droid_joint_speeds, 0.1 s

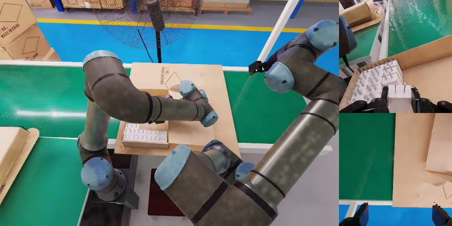R joints 45 -127 111 -96 -69 -42, 378 -359 417, 49 2 -87, -3 100 0, 88. L joints 28 -65 102 -65 -76 -325, 320 125 111, -18 87 -46, 91 -3 -40, 34. Camera -193 14 945, 56 1 -83, 3 -100 1

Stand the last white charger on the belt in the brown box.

[0.00, 0.00, 0.00, 0.00, 0.00, 0.00, 0.00, 0.03, -0.07, 0.30, -0.23, 0.02, 0.01, 0.73]
